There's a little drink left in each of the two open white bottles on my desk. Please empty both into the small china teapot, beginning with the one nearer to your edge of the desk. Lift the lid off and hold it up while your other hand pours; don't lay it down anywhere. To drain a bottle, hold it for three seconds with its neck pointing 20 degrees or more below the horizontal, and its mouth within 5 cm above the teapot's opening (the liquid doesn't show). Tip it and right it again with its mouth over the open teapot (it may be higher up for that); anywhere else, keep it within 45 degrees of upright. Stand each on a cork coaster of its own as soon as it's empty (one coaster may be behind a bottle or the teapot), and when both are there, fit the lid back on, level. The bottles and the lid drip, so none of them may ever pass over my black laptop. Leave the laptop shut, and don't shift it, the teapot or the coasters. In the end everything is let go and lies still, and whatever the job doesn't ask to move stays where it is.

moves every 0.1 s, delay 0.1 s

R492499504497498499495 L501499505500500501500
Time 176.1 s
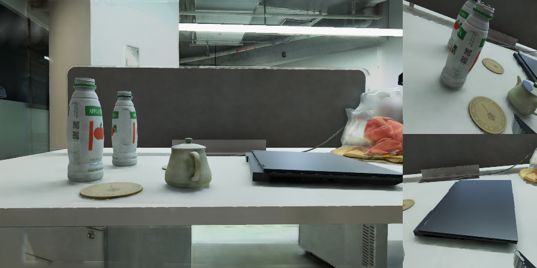C502 R569488323489507599598516510088 L433494326520514597591461486088

R484499509495497497495 L502498510500501502500
R467493519490493493482 L504497524503502507500
R454489527487490490485 L506497535505503511500
R445489532484488488475 L507500544509505516500
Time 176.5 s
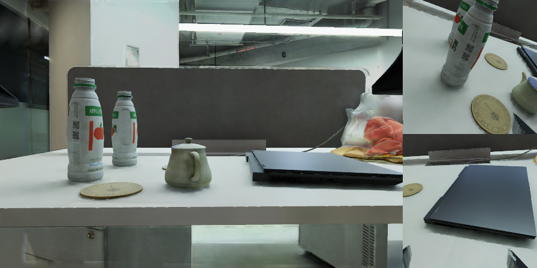C502 R560489327481522596598512517073 L434497332522519596592465486088

R442492533483488488483 L507502549512506519500
R441497533481487488475 L509499546514507519500
R440503532480487487483 L510497541514507517500
R440507531479486487483 L509496533511506513500
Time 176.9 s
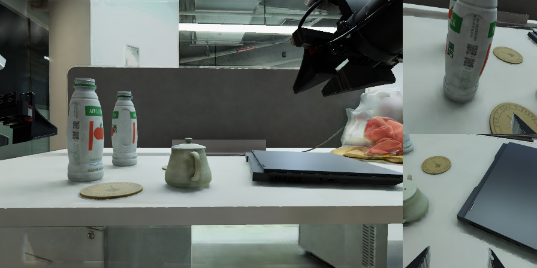C502 R537487341471548582595503532041 L437503348524519595596485478088

R440510529478485487491 L508497527507504510500
R442512527478485487495 L507496518505503507500
R443514524479485487500 L504498511503502504500
R454514518482487489500 L501497505502501502500
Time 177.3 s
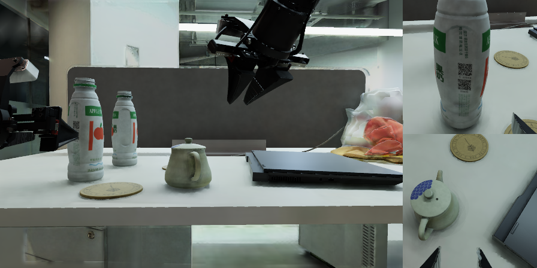C502 R514490354468573561588499548029 L439504357527516595596497473088

R463512513484489490500 L501497502
R477508507489493493500 L501498501
R486506502492495496500 L501498501
R494502499496497498500 L500497500
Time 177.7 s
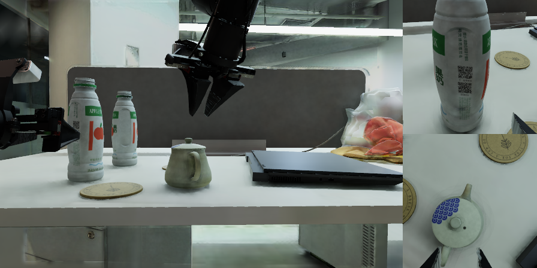C502 R500495360470585543582500557029 L440504358527515595596498473088

R497499498 L501497500
R499498498 L501498500
R499498498
R499498498
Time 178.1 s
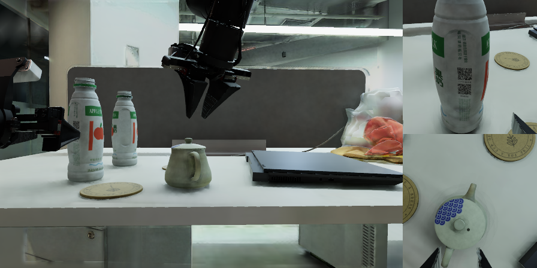C502 R499495361471586541581500558029 L440503358527515595596499472088

R499498498
R500498499
R500498500
R500498500
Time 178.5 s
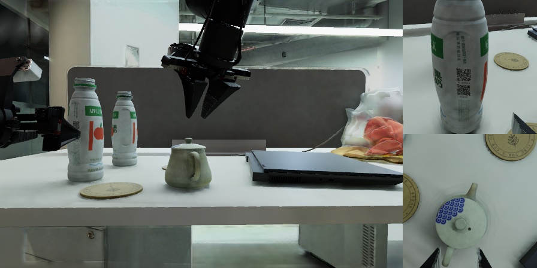C502 R499495360470586541581500559029 L440503358528515595596499472088

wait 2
R498502502 L502500507
R496505505 L504500513
R492515509 L507501527
R489525513 L509502537
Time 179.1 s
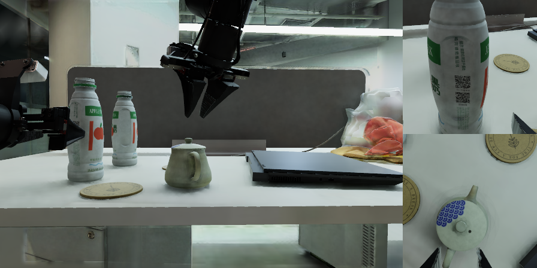C502 R499496361470586541581500559029 L441503362528514595596499471088

R490526511 L509501537
R492521509 L507501532
R495514506 L504503522499498500500
R497513503 L503503514
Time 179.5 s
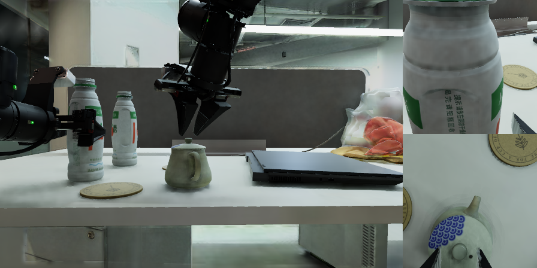C502 R496504365470586541581500559029 L445503375528513595596500471088

R499509501500500500472 L501503506499499500460
R499505501500500500472 L499501502499499500460
R499504500500500500485 L499502500499499500460
R500504500499500499488 L499502500499499500460
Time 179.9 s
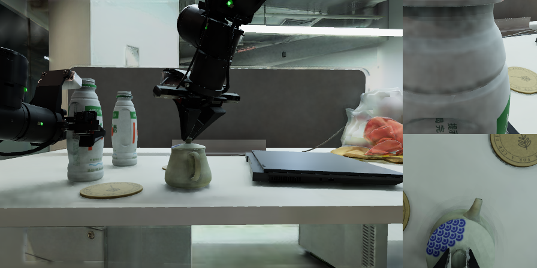C502 R495505365470586541581500559013 L446503378528514595596500472066

R500504500500500499488 L498501500499499500460
R500504500500500499488 L499502500499499500460
R500495500 L499496500
R501486499 L499489500
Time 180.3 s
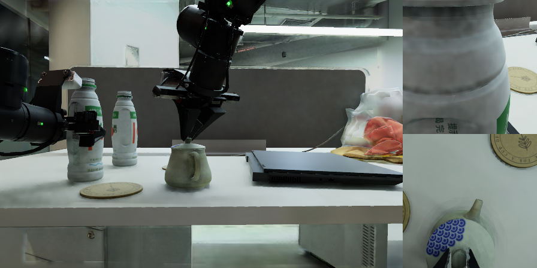C502 R495505365470586541580500559013 L445503378528514595596500472067

R501472499 L499475500
R501462500 L500461501
R501467499 L501455502504500499490
R502477498 L501460501503500499490
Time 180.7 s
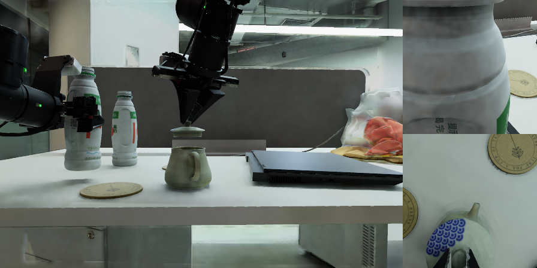C502 R495496365470586540580500559013 L445496377527517595596499473067

R502488498 L501473501
R501493499 L501479501
R501497499 L501486501
R500497500 L501487502504500499490
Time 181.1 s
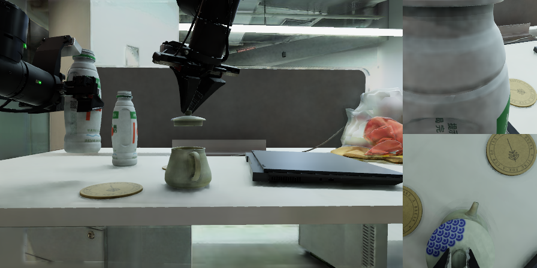C502 R495493365470587540580500560013 L445489377527518595596499473067

R500496500 L501487502504500499490
R500496500 L501486502505500499490
R500497500 L501486502505500499490
R500497500 L501486502505500499490
R500497500 L500488502504500499490
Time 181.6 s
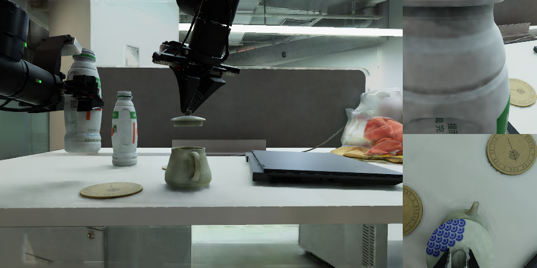C502 R495493365470587540580500560013 L445489377527518595596499473067

R500497500 L500492502
L500496501
hold
hold
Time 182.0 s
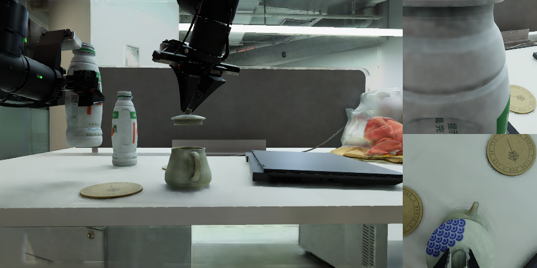C502 R495492365470587540580500560013 L445486378527515595596500473067

hold
R505500496 L507500498500501500490
R510500492 L515500497500503500490
R523501483 L535500496502506506490
R534502476 L549501495504509511490
R540502473 L562502494506510520490
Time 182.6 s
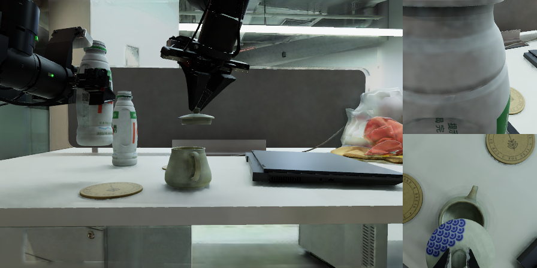C502 R501492359471587540580500560013 L454485376532514594595503468067

R538501473 L565504494507509527490
R531502476 L557505493508506531490
R524502480 L545507492508504532490
R516503487 L521508497508501532490
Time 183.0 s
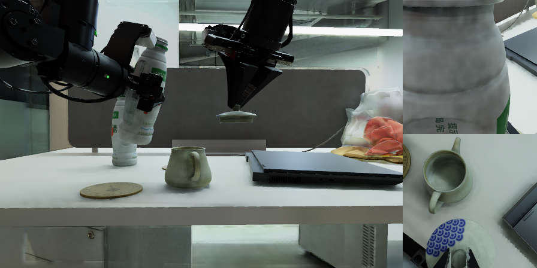C502 R516492349471587541581499559013 L478485373540515591584534458067

R510503492 L505507501509499532490
R504504497 L488507506510498534490
R500503499 L481507508511498536490
R499503500 L480507507512499537490
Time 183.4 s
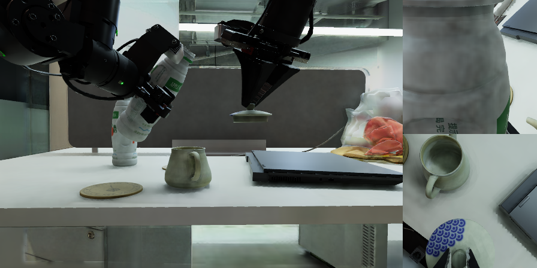C502 R520491346471586541581499559013 L480486374534517592564568464067

R499503500 L481508506513499537490
R499503500 L485509505512499537490
R499503500 L488509504512499537490
R500503500 L492508502513499537490
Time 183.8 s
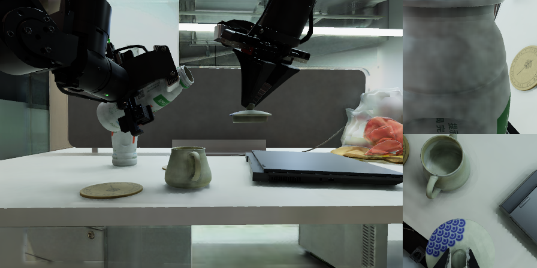C502 R519491346471586541581499559013 L474487376526515595528593478067

R500503500 L494508501513499537490
L499506499512499536490
L502505498512499535490
L504504497510499530490
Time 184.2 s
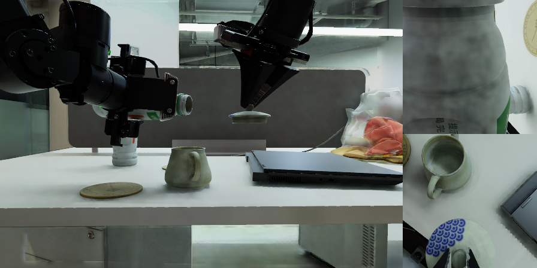C502 R519492346470586541580500559013 L473489377521509597485599494067

L504505497508499526490
L503504498506499518490
L502505498503499512490
L500504498501499507490
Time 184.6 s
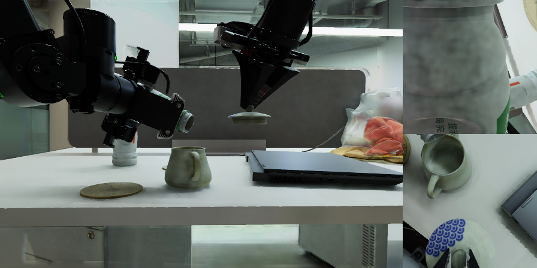C502 R519492346470586541580500559013 L474489376519504598460591504067

L500505498500499504490
L499505499
L499506499
L499506499
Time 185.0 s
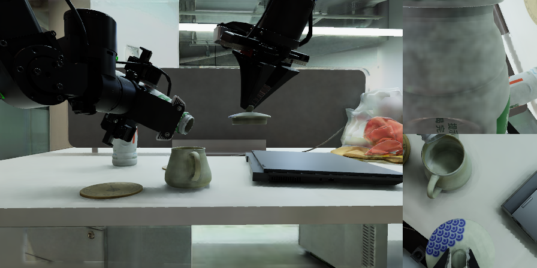C502 R519492346470586541580500559013 L474488376518503598456590505067

L500506499
L499505499
L500503499
hold
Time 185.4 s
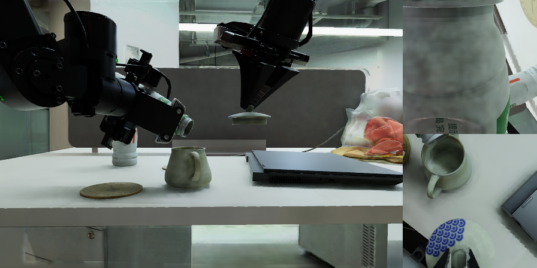C502 R519492346470586541580500559013 L474490376518504598455589505067

hold
hold
hold
hold
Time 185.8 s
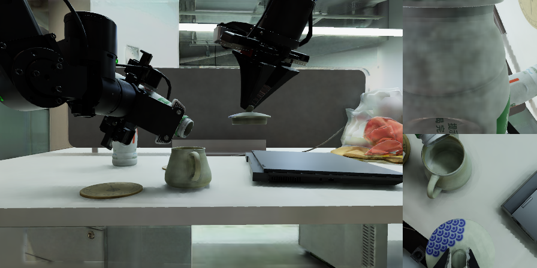C502 R519492346470586541580500559013 L474490376518504598455589504067

hold
hold
hold
hold
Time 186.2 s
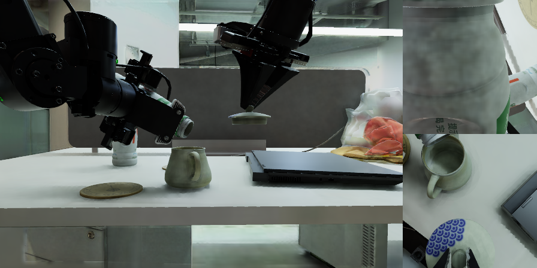C502 R519492346470586541580500559013 L474490376518504598455589504067

hold
hold
hold
hold
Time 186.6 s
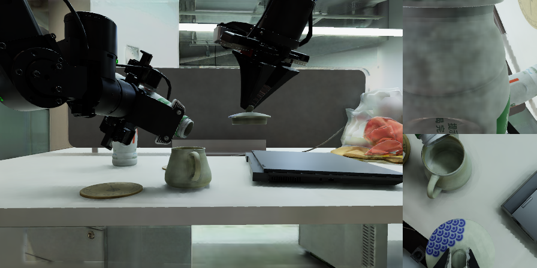C502 R519492346470586541580500559013 L474490376518504598455589504067

hold
hold
hold
hold
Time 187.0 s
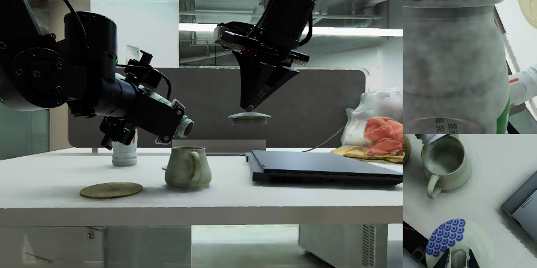C502 R519492346470586541580500559013 L474490376518504598455589504067

hold
hold
hold
hold
